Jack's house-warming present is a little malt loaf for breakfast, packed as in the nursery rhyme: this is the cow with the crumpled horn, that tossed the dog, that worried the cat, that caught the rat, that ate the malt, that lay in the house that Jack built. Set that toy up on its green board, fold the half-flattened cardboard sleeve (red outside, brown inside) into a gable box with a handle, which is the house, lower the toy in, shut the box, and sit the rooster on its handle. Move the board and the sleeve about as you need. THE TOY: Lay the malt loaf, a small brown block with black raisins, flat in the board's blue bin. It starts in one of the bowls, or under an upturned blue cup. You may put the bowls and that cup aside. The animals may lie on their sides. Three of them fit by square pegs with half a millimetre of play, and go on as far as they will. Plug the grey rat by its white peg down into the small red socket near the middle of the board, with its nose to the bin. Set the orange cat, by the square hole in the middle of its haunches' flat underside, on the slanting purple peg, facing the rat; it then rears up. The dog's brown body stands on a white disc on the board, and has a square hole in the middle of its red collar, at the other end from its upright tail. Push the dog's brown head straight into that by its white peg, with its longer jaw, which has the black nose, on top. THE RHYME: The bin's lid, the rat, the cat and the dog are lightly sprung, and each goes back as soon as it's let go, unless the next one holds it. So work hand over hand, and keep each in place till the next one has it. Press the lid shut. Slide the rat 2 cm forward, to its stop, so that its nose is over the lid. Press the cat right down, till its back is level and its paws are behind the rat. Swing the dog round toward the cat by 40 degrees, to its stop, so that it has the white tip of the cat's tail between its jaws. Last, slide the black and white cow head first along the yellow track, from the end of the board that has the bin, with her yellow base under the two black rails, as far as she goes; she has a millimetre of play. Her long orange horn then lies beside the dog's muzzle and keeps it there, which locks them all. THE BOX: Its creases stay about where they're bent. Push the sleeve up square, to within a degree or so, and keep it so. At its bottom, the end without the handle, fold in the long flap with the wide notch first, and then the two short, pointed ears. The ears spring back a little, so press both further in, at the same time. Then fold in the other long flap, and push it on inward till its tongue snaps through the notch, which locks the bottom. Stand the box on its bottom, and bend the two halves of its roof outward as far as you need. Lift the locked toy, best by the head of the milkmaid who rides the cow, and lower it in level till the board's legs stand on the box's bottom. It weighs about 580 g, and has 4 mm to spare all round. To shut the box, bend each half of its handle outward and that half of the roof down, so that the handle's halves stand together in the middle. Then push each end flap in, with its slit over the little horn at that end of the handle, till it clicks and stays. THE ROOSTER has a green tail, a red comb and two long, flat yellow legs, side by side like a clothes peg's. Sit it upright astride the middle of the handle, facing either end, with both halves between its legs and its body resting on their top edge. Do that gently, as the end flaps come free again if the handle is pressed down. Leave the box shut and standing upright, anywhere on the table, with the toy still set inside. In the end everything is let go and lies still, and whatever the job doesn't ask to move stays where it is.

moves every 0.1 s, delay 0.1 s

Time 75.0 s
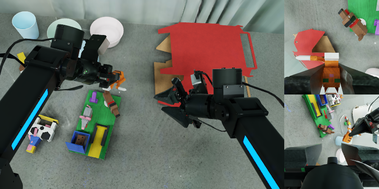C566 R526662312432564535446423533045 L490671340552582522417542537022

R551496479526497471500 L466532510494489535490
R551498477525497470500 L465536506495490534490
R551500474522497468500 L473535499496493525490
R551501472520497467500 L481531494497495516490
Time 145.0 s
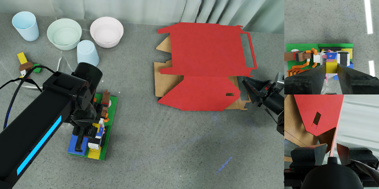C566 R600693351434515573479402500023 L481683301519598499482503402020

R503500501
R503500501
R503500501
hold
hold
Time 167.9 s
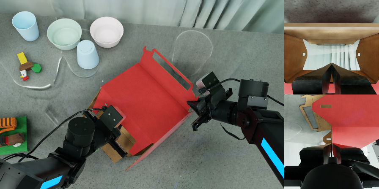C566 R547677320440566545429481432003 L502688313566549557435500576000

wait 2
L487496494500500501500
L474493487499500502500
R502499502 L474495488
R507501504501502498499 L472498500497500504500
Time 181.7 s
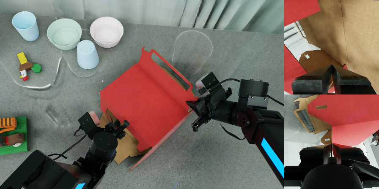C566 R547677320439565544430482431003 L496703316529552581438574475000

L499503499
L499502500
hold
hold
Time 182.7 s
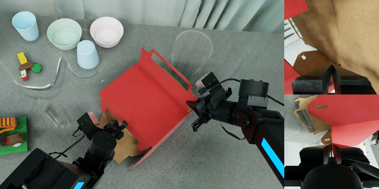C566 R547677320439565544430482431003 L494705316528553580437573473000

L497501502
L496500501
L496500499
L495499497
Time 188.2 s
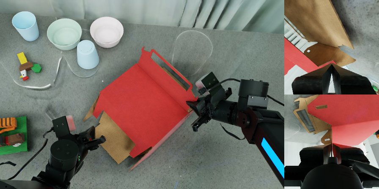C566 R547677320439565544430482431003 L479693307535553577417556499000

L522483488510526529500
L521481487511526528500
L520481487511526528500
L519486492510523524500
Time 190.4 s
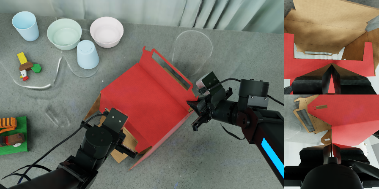C566 R547677320439566545429482431003 L500687310544559568416499555000

L507501504
R498500499 L505500503
R498500499 L503500502
R498500499 L503499501
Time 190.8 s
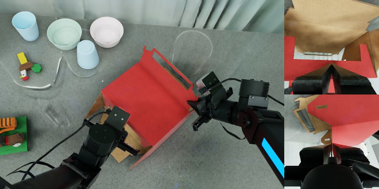C566 R547677321440566545429483431003 L501688312543560568416499554000

R498499500 L503498501
R498499500 L502498501
R498499500 L502498501
R498499500 L502498501
R498499500 L502498501
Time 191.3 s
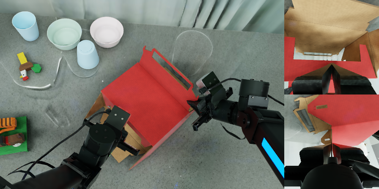C566 R547677321440566545429482431003 L501688312543560568416499554000

R498499500 L502498501
L502499500
R498499500 L502499500
hold
L501499500
L501499500
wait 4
L483502493499502501500
L464504486497504502500
L445512500493508507500
R503500501 L437520516489512511500
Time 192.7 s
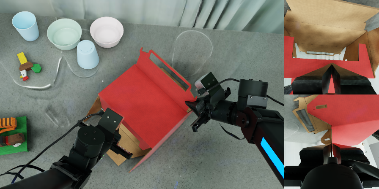C566 R546677320437565543432481430003 L493687311547560564419501559000

R504501501 L437525519487515513500
R504501502 L442528513485516513500
R504500502 L458530507486513510500
R503501502 L471530504488510508500
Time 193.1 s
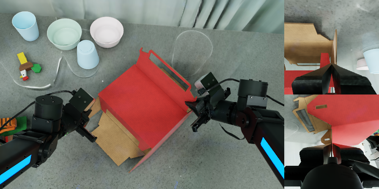C566 R546677320437565544431481430003 L472693323549572550429499571000

R503501501 L491533501491506505500
R503500501 L504533502494503503500
R502500501 L504523498495501502500
R502500501 L499512496496500502500
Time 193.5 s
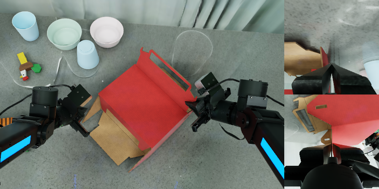C566 R546677320438565544431481430003 L473702325550575543434501576000

R502500501 L495506495497499502500
R502500501 L494507494496499502500
L494508493496499502500
L494508493496499502500
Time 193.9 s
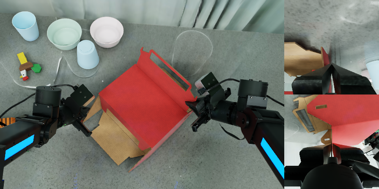C566 R546677320438565544431481430003 L473702326550575543434500576000

L494507494496499502500
L496505496497499502500
L498503497
hold
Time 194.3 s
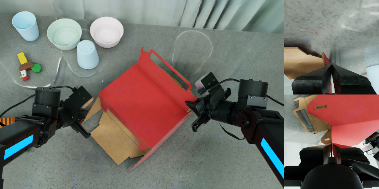C566 R546677320438565544431481430003 L472703325548577541434501575000

hold
hold
L506500492500499500500
L512500485501498500500
L518497486
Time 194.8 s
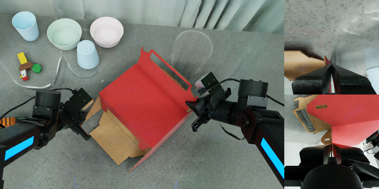C566 R546677320438565544431481430003 L473705321547579540433502574000

L522494492
L524494496
L524494498
L516494501
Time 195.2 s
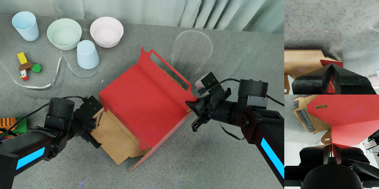C566 R546677320438565544431481430003 L481705318546578541433500574000

L514495504
L514495506
L515496505
L512498503
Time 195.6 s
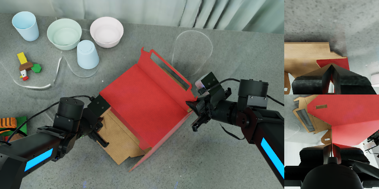C566 R547677320439565545430482431003 L485704319545578543432499573000

L511498503
L511498503
L512497504
L512497505
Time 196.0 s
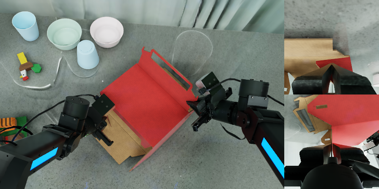C566 R547677320439565545430482431003 L488704320545578543432500573000

L511497505
L509498504
L507498502
L505498501
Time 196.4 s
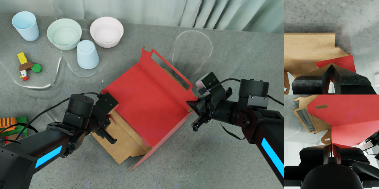C566 R547677320439565545430482431003 L490704321546578542432500573000

L504497501
L504497501
L504497501
L504497501
L503497501
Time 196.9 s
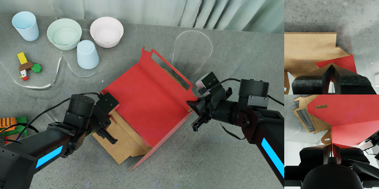C566 R547677320439565545430482431003 L490704321546578542432500573000

L502498501
L502498501
L501498501
hold
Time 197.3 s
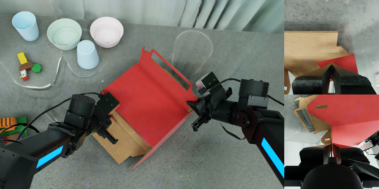C566 R547677320439565545430482431003 L491704321546578542432501573000

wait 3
L490499490
L479499479
L477499480
L486480486500501502500
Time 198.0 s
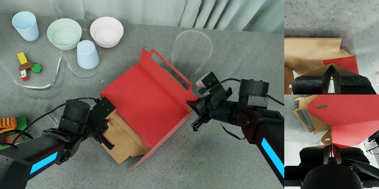C566 R547677320439565545430482431003 L488703316548577542433502574000

L498459488500503502500
L510463481499507502500
L517482472497510503500
L520494466496511503500
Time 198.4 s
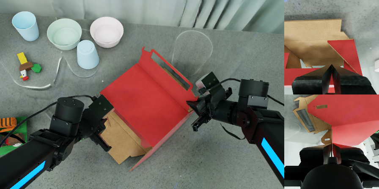C566 R547677320439565545430482431003 L490689312551575542437500578000

L511498477497507503500
L509500478498507502500
L512503472498509503500
L519503465498513503500
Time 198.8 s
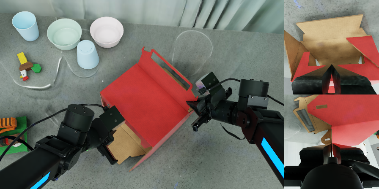C566 R547677320439565545430482431003 L498687302556576533448501585000

L512502476499509502500
L508506476499508502500
L509509471499509503500
L515510465500512502500
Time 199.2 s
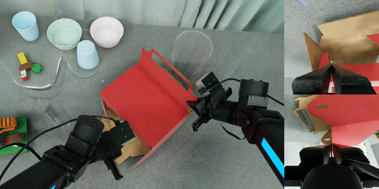C566 R547677320439565545430482431003 L505688292559577525460502591000

L509507477500508502500
L507511480500507502500
L507516477501508502500
L508519472500510502500
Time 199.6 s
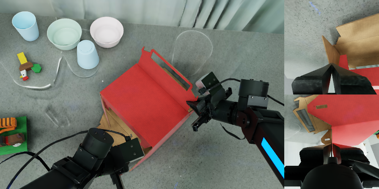C566 R547677320439565545430482431003 L510691283562576518471501596000

L503513482500506502500
L503513492500503502500
L505516495500502502500
L505518494499502502500
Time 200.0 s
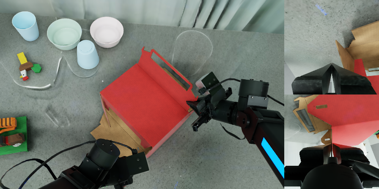C566 R547677320439565545430482431003 L514696277563576513478501598000

L501512497
L501509500
L501510501
L501511500
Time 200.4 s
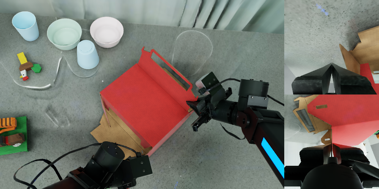C566 R547677320439565545430482431003 L516699277564576512480501598000

L500511500
L500510501
L500510501500499503500
L499509501500498503500
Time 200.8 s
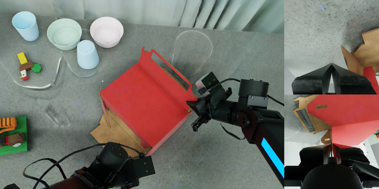C566 R547677320439565545430482431003 L518701277564576512480501598000

L497507501500498503500
L495506501499498503500
L494505500499499503500
L494506500499499503500
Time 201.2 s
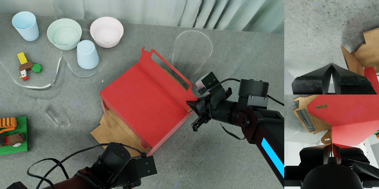C566 R547677320439565545430482431003 L519701278564576513480501598000

L493506499499499503500
L493506499499499503500
L494505499499499503500
L496503499
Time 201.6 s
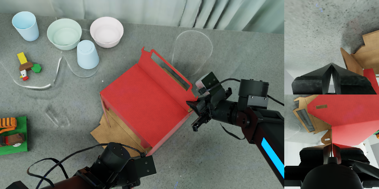C566 R547677320439565545430482431003 L518702278563577512479501598000

L498502500
hold
hold
hold
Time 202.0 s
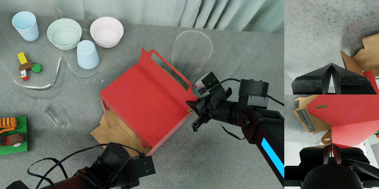C566 R547677320439565545430482431003 L517703277562578512479501598000

hold
L496500508
L491500515
L488500518
L488501516
L489501517
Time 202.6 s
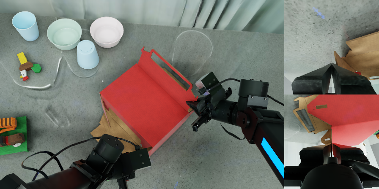C566 R547677320439565545430482431003 L514703283562578513478501598000

L490501519
L495500520
L498500520
L500500512
